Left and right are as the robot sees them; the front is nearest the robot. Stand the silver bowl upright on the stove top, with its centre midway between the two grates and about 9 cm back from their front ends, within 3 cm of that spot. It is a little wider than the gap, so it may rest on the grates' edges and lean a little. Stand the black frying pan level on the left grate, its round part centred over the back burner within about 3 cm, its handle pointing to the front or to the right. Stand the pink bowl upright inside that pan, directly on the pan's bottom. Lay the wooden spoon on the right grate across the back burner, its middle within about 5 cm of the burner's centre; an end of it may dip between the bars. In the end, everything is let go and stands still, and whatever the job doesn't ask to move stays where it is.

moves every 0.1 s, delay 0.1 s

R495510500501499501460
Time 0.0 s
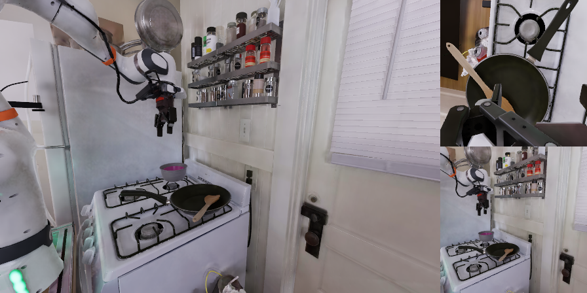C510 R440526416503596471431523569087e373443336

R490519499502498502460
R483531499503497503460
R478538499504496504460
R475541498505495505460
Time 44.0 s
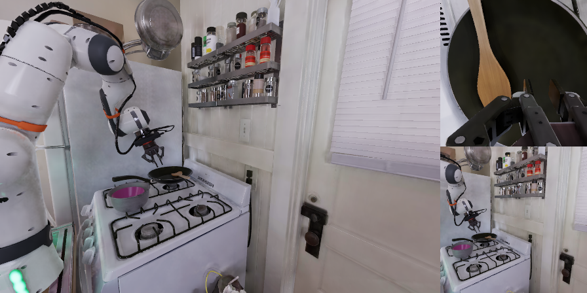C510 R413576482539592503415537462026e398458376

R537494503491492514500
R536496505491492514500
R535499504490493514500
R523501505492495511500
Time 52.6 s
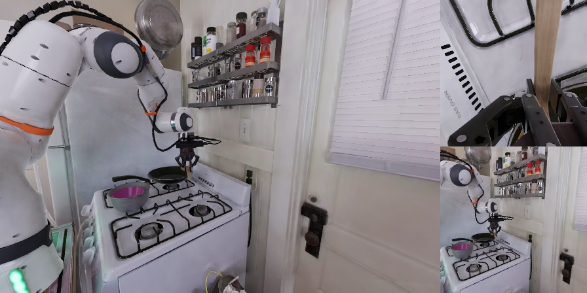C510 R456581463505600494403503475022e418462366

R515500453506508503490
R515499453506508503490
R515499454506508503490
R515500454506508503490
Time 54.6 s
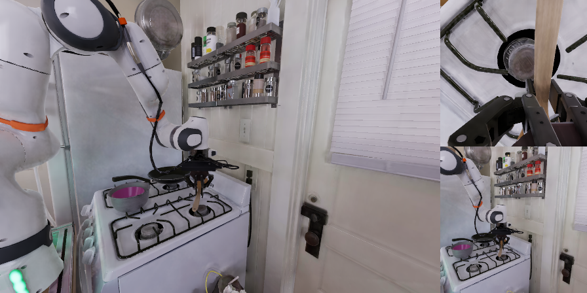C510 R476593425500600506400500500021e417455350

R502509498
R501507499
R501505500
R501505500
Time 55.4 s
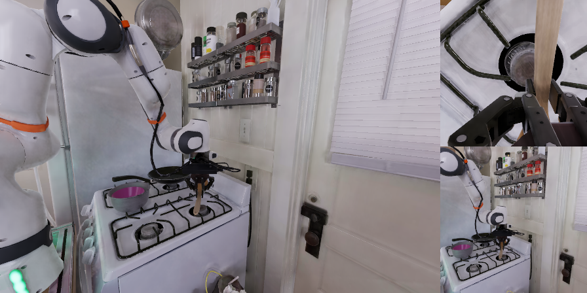C510 R476595424500600506400500498021e419456350

R499500502
R500499502
R500498502
hold
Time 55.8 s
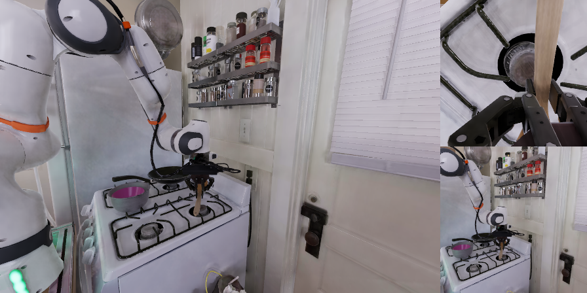C510 R476596424499600507400500497021e419456349

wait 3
R501504500
R501508500
R501511500
R502511500
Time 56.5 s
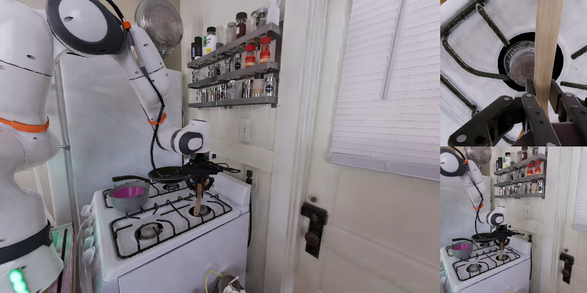C510 R476596425499600507400500496021e420457349

R503511500
R503512501
R503512502
R502512502
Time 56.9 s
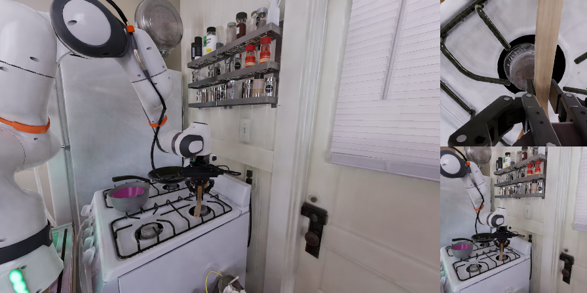C510 R476598424499600507400499496021e422458350

R501509503
R501506503
R501504503
R501502502
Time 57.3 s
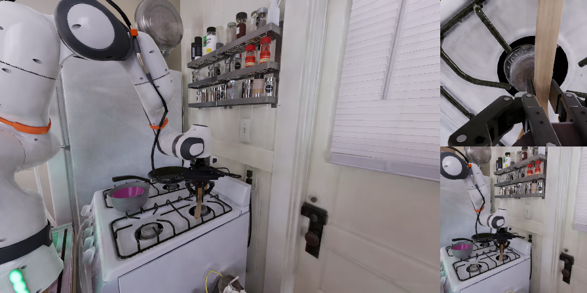C510 R476601424499600507400499496021e423459350

R501502502
hold
hold
hold
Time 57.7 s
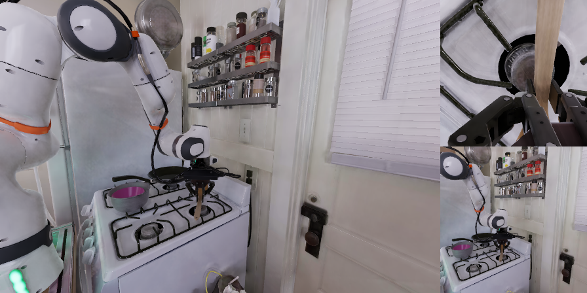C510 R477601425499600507400500497021e423459351

hold
hold
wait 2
R500500500500500500514
R500500500500500500510
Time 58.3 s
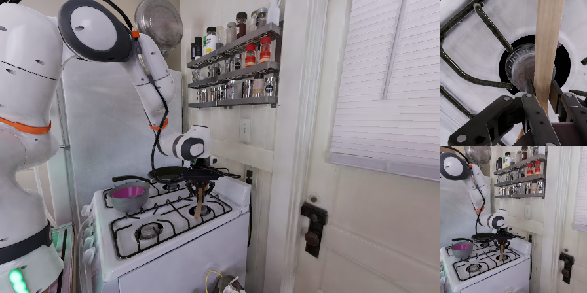C510 R477601425499600507400500497021e423459351

R500500500500500500510
hold
hold
hold
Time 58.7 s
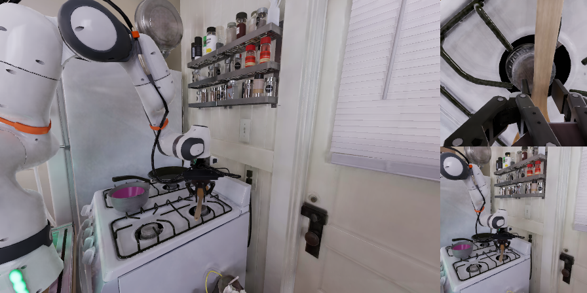C510 R477601425500600507400500497032e423459351

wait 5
R499489499
R499479498
R493467497500501500500
R485458493499503501500
R475453489497504502500
R467453485496504502500
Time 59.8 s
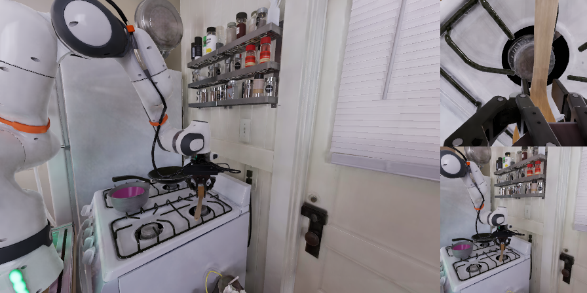C510 R477595427500600508400500500032e420457350

R460457482495505502500
R456461479495505502500
R452468477495505502500
R450474476496506502500
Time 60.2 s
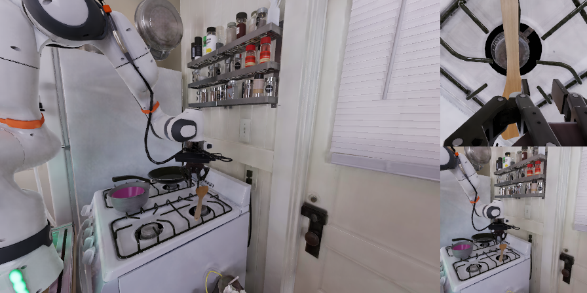C510 R467582427499600506400498506032e405450349

R449481475496506502500
R448486474495506502500
R447490475495505501500
R446492477496506501500
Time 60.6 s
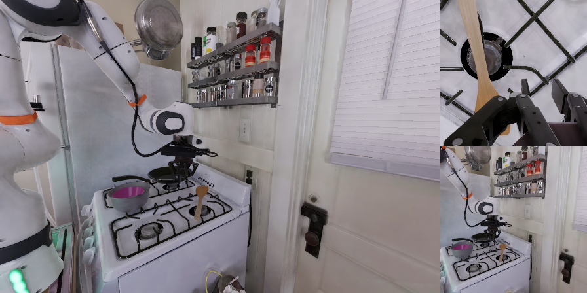C510 R454578424497600504401496512032e391446348

R446493477496507501500
R447494477496507501500
R448494477496508501500
R448494478496508501500
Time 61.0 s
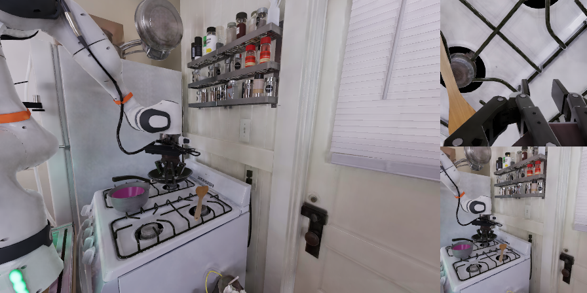C510 R441578422495600502402495517032e380444348

R449495478496508501500
R451495479497508500500
R463496481497506500500
R468496481498505500500
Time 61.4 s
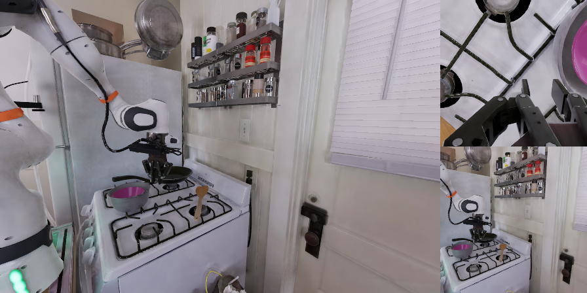C510 R426577419494600499403495524032e367444345

R471497483498505501500
R472498484498505501500
R474498486498505501500
R480499487499504501500
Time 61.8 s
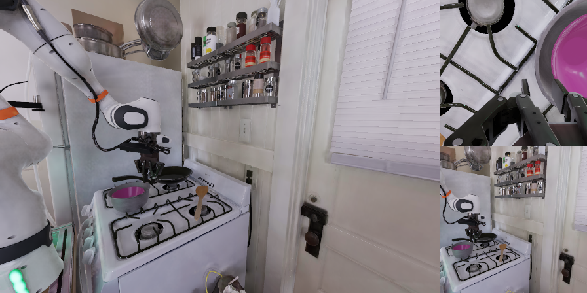C510 R421576417494600498404495526032e361445342

R483499488499504501500
R484499488499504501500
R483500489499503501500
R483500490499503501500
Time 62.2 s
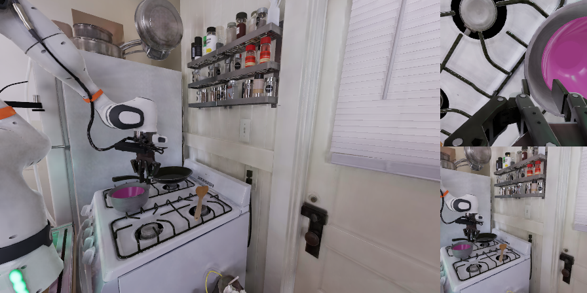C510 R417576416494600497404495528032e358446341

R482500489499503502500
R483499489499503502500
R487499490499503501500
R490499491
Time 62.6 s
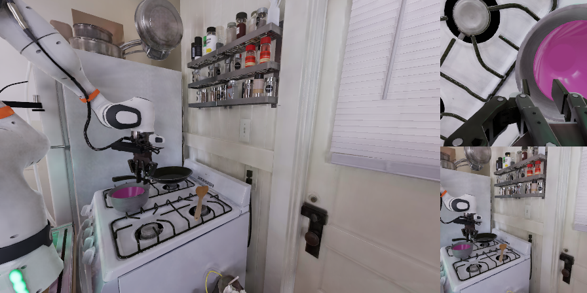C510 R415576416494600497405495530032e356446339

R492500491
R492501491
R492501491
R494500493
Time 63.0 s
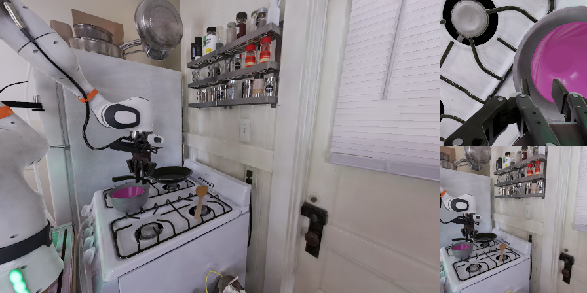C510 R413576415493600496405495531032e354447339

R497499495
R499499497
hold
hold
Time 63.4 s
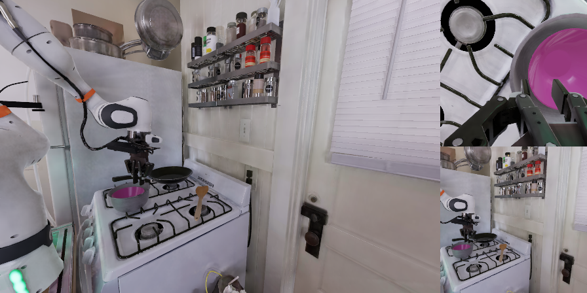C510 R412576413494600496406495533032e351447338

hold
hold
hold
hold
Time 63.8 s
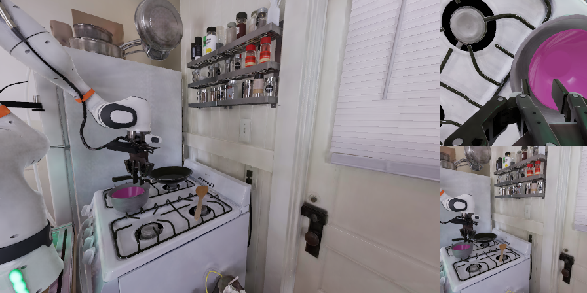C510 R412576413494600496405495532032e351448338

hold
hold
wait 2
R500510501501500502484
R500518500501500503484
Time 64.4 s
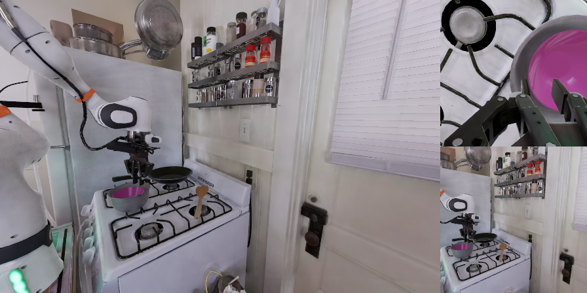C510 R412576413493600496405495531028e352447338

R501523500501500502487
R502526501
R502526502
R501525503
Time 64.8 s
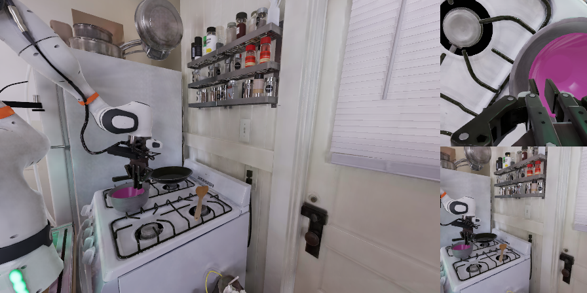C510 R411581413491599496405492532015e356446340

R502524503
R502522502
R503518502
R503515501
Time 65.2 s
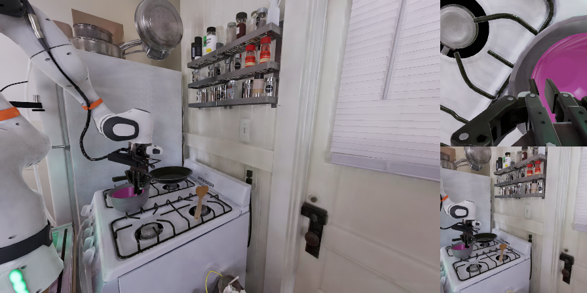C510 R411587413489599497406491532015e363445344

R504513501
R504512501
R503512501
R501512501
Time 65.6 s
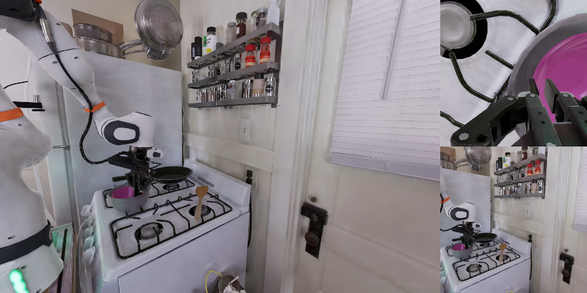C510 R411591413489599498406490531015e367445346

R501512501
R502509501
R503506501
R503504500
